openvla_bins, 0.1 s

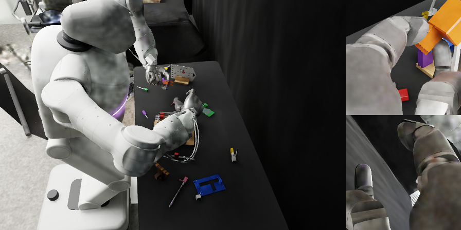R 44 -79 1166, -29 -23 93, -89 43 -16, 43, tips -50 -70 199, -47 -122 200, -24 -78 97, -5 -82 91, 16 -87 80. L -24 -173 1367, 62 36 -70, -36 92 16, 12, tips -41 85 192, -42 106 194, -25 77 99, -5 79 94, 14 83 85. Camera 1058, 0 -69 -73

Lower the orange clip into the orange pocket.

128 128 128 128 128 128 124 128 128 128 128 128 128 128 128 128 128 128 128 128 128 128 130 130 123 124 126 124 0 128 128 128 128 128 128 128 128 128 128 128 128 128 128 128
